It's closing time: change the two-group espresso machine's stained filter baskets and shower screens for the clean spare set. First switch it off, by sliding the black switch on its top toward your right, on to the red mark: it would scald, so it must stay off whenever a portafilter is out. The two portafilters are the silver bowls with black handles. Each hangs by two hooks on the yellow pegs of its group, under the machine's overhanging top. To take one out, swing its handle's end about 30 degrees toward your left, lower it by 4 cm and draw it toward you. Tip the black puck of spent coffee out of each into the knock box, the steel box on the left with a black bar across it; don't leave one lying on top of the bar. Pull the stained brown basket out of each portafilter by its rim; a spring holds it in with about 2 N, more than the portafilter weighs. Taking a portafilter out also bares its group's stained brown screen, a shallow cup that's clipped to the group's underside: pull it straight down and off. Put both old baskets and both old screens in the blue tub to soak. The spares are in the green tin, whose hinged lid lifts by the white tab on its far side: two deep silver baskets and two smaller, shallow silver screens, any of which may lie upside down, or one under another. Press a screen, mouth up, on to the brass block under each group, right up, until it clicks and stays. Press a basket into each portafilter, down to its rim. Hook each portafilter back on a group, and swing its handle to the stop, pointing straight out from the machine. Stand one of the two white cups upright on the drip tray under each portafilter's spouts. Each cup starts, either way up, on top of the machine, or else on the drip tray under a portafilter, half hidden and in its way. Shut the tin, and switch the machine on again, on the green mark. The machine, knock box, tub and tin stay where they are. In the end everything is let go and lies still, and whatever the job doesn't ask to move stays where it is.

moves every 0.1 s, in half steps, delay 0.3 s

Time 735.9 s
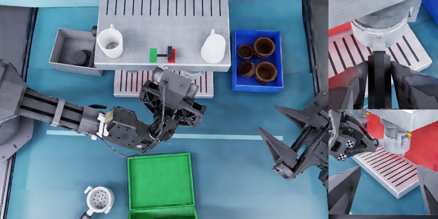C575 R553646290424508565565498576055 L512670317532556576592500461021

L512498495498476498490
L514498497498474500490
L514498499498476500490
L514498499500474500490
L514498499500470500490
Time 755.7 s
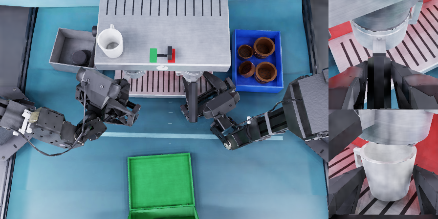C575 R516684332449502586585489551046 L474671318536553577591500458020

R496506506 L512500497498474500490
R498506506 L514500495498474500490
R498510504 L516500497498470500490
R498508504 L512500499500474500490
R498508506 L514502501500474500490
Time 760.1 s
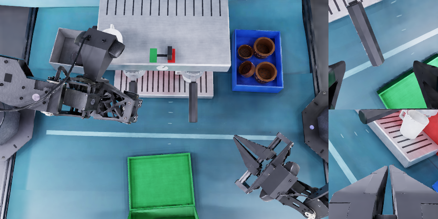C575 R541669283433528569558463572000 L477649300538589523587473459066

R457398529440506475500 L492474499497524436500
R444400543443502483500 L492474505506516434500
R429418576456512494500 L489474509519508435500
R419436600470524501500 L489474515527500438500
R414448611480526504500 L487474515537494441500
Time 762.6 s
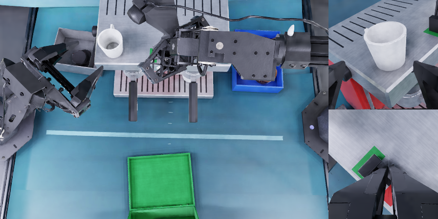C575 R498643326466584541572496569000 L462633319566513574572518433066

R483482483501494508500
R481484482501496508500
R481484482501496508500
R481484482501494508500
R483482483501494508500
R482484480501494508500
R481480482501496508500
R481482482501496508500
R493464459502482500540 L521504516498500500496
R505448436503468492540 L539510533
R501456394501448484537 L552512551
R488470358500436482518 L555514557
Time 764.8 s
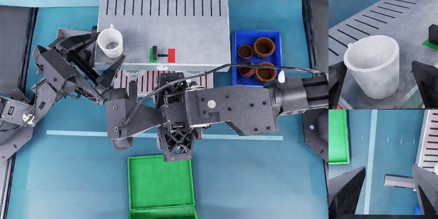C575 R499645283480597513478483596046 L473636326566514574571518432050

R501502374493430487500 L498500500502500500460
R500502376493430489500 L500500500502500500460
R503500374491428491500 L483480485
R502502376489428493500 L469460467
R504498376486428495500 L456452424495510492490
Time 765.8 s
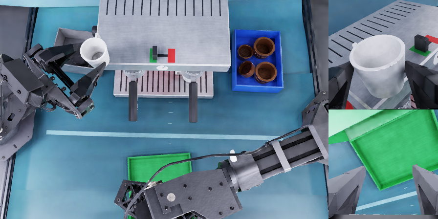C575 R498653239501599490403504525046 L465626311573510567567506426049

R510552431488468505500 L495654486515498509490
R507556464492486505500 L493660507525494516490
R506526521494496501500 L493654538530486525490
R500500572496502500500 L491648561534480531490
R491492612494504498500 L489644581530472531490
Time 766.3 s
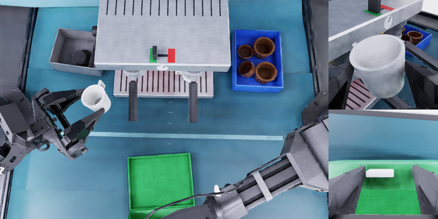C575 R498663222503598480400502491046 L465649298579506561561497421049

R485494629494508496500 L487642585526470530490
R484514637494508496500 L489590553515482517490
R485530635496506496500 L492538527507490509490
R489550634497508494500 L493506507
R489564634497506492500 L494498505
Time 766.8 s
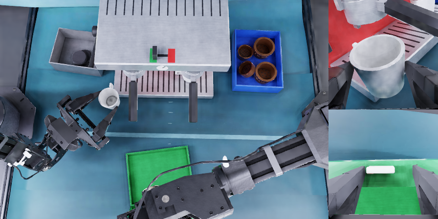C575 R498660234503596472401500488046 L464678310568508573570523432049

R491592630499506490500 L490498505
R493618628501508488500 L492498505
R499640604501506486500 L492498505
R507650555497500486500 L494498503
R500500500500500500500 L500500500
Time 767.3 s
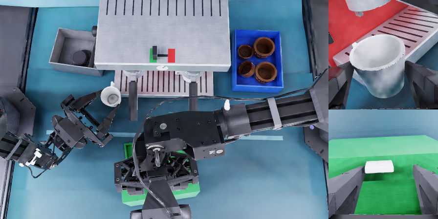C575 R494659261499593463400495491047 L464681312566508574571525434049

R500500500500500500500
R495502488498496504500
R501500488
R503494486
R503490484
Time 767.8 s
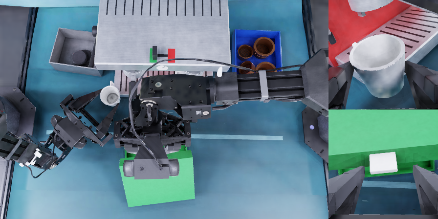C575 R493664273500594466400499496047 L464681312566508575571525435049

R502486482
R504488482
R501488486
R501488488
R501490490
R501490492
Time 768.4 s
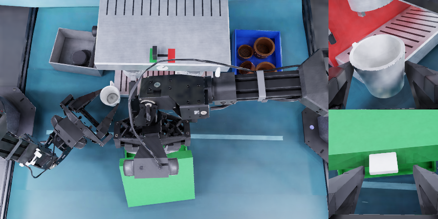C575 R493665273501594466400500496047 L464681312566508575571526435049

R500492498
R498490498
R498490500
R498492500
R498494500
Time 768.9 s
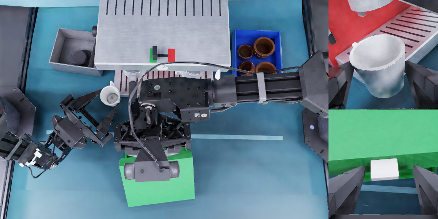C575 R494664272501594465400499495047 L464681312566508575571526435049

hold
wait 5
R504502498500492496500 L516502521496500498490
R508504497501484492500 L535504543494500496490
R508508497501486492500 L547506564494500496490
R506520499503492492500 L552506569494500496490
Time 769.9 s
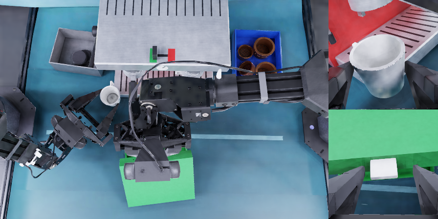C575 R494663271501594465400499494047 L465681312567508574570526434049

R502522502502496494500 L555506565494500496490
R502524502 L555506563495500494490
R500524504 L548510548494502496490
R500524502 L537512537
R500516502500498498475 L525506518
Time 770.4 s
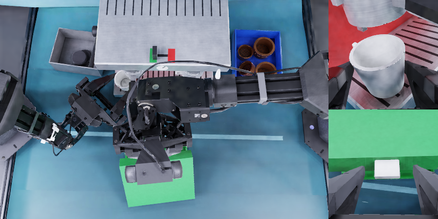C575 R494661271504594466401500489047 L475682326566509574572521434049

R502510500500500498475 L513504509
R500506502500500500485 L506502502
R502506502 L504502502
R502504502 L504504502
R502504502 L504504502
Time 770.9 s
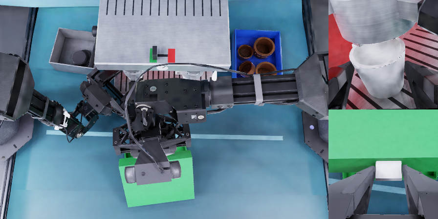C575 R494663271506594466401502488026 L479683331567509574571520433049

R498520520506500499506 L504502502
R497534540512500501500
R494550550516502501500
R496556548518502500500
R497560540516502499500
R499562532516502501500
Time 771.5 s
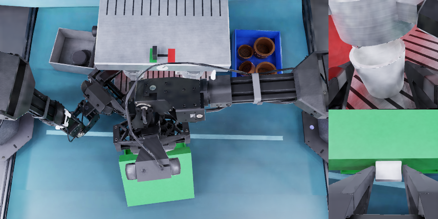C575 R494667276505596471401501488026 L480684331567509574571519433049

R505562514512502501500
R508556499506502499500
R509540491
R509534483502500498500
R510530479
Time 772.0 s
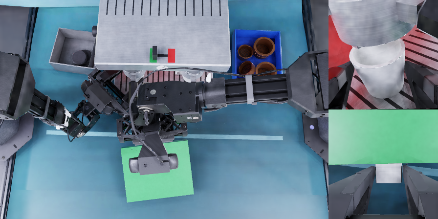C575 R493679282503598481401501489026 L480684331567509574571519433049

R510526477
R508522475
R508520475
R508522477
R510520477500500498500
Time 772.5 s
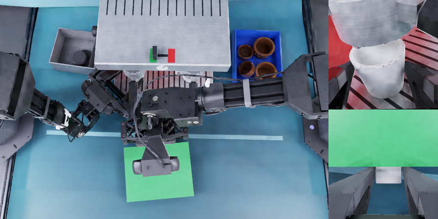C575 R494686282503598482400501490026 L480684331567509574571519433049

R508520479
R510520479
R510520479
R510520479
R510518479
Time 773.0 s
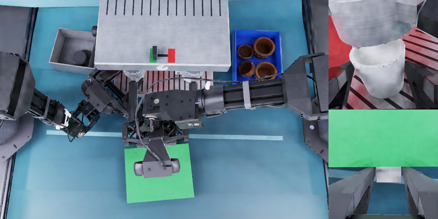C575 R494687282502598482400500491026 L480684331567509574571519433049

R510518479
R508518479
R510518477
R510518479
R510518479
R510518477
R510520477501498494500
R510520479
R510518479
R510518479
R510508475498498498500 L500500498500500498515
R509498469498500502500 L500502500500500498515
R513498459 L498502500500500500513
R520500450 L502492500
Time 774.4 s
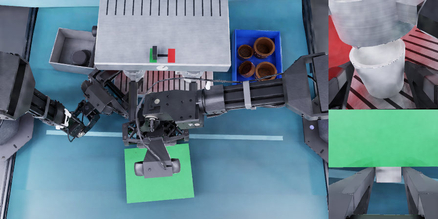C575 R494687282501598482400500491026 L480684331567509574571519433049

R518500453 L480488478
R513498461 L461482457
R510500471 L455482444
R508496477 L451484436
R508498477 L443488439
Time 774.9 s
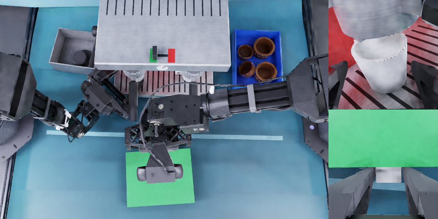C575 R495688279500598482400498492026 L478684330566510575572519434062

R508498481 L447488443
R505498484 L448474447504500500500
R504498494 L446462449506500501500
L448456451508500501500
R500498504 L461470467506500502500
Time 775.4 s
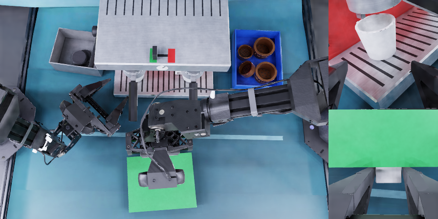C575 R496688276500598482400499491026 L468682318567510574572519433062

L468472475
L471472482500500500500
L472472478
L476478480
L479484484
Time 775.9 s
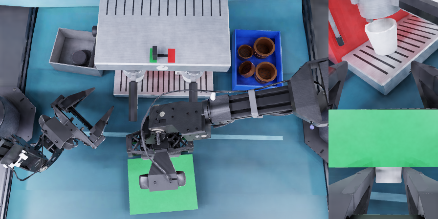C575 R497688275501598482400499491026 L460675309566508575572520434062

L483486489500502502500
L483486489
L485488489
L485490489
L487490491
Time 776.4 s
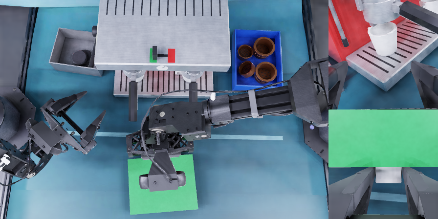C575 R497688275501598482400499491026 L456670305566509574572518433062

L489492493
R498496502 L492496497
L494498499
L496496500
L494498499
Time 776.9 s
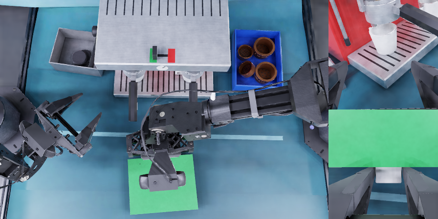C575 R497688275501598482400499491026 L455669304566510574572518433062

L496498500
hold
hold
hold
hold
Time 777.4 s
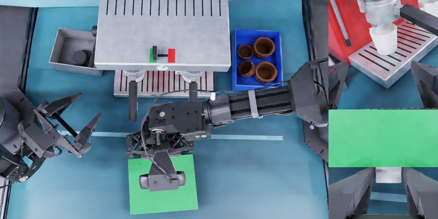C575 R497688275501598482400500491026 L454669304567509574572518433062

R498496502
R500498504
R497496508
R499496508
R498496506
R498498506
R498498506
R498498506
R498498506
R498498504
R498496506
R498498504
R498496504
R498496504
R498498504
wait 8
R500500500500500500521
R500500500500500500521
R502502496500500498514
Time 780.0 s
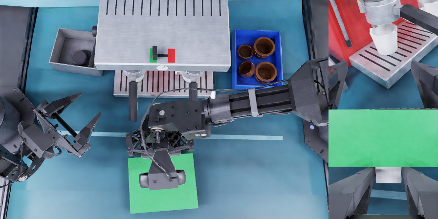C575 R497687276501598482400500490026 L454669304567509574571519433062

R505504490
R503504492
R505506492
R505506492
R507466507496504502500
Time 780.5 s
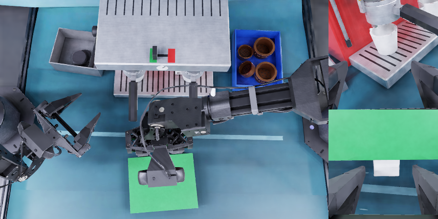C575 R496687277501598482400499491046 L454669304567509574571519433062

R510430521494508503500
R518420524483526515500
R528440526474542518500
R532464521470554524500
R535476513470558524500
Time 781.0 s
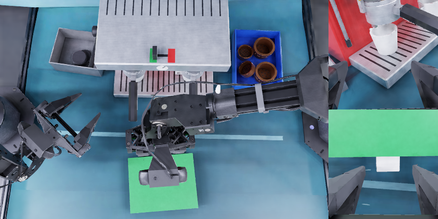C575 R497680277498598479400497493046 L454669304567509574571519433062

R537482509472560526500
R540486507472562524500
R539488509474564524500
R539488513474564524500
R541490515476566524500
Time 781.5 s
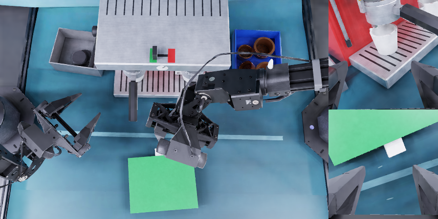C575 R504670279466588466410479537046 L454669304567509574571519433062

R543492514478566522500
R545492510480564522500
R547494508482562523500
R549496512480562524500
R551494514480560526500
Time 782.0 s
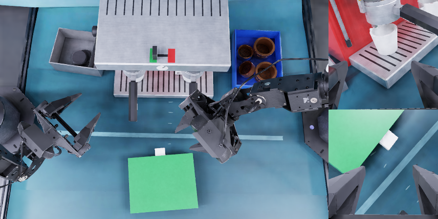C575 R511665281437573475439474575046 L454669304567509574571519433062

R553494514477556530500
R553494516477554532500
R559490515481552535500
R565490515481554533500
R579490519483556531500
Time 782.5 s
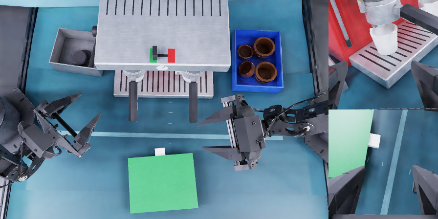C575 R521658282414551500490483598046 L454669304567509574571519433062

R589486521487556531500
R598484522495558530500
R602482523502558528500
R598484522516560523500
R594484524528562520500
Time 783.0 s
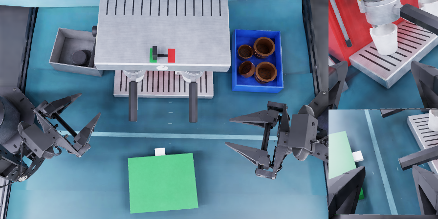C575 R537651284409527531533502594046 L454669304567509574571519433062

R557488515525542512500
R526494506516520505500
R506500504510508501500
R500504502508502499500
R498504498510500499500
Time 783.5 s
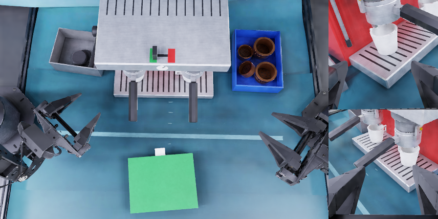C575 R553646288423512562563502578046 L454669304567509574571519433062

R498504500510500499500
R498502500508500501500
hold
hold
hold
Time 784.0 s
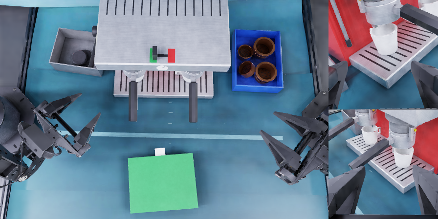C575 R553647288423510564564500577046 L454669304567509574571519433062

hold
hold
hold
hold
hold
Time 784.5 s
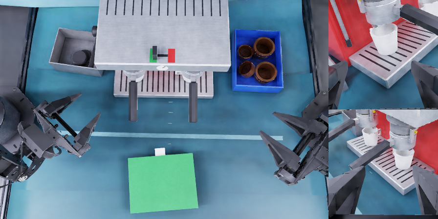C575 R553647287423509563564499577046 L454669304567509574571519433062

hold
hold
hold
hold
hold
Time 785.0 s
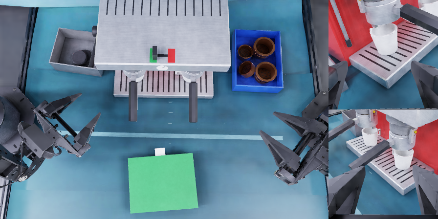C575 R553647288423509564564499577046 L454669304567509574571519433062

hold
hold
hold
hold
hold
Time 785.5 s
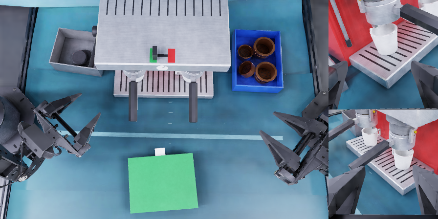C575 R553647288423509564564499577046 L454669304567509574571519433062

done
